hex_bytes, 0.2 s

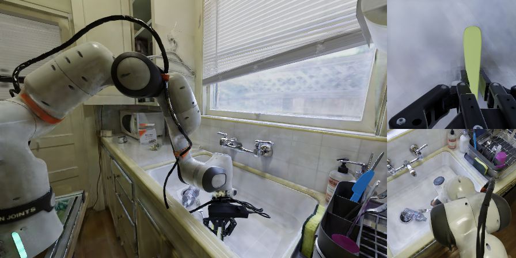R 101 549 515, -3 98 -20, -100 -3 -2, 15. Camera 566, 0 18 98, 100 0 0

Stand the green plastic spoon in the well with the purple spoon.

8857FA6CF81D8267E0FEE
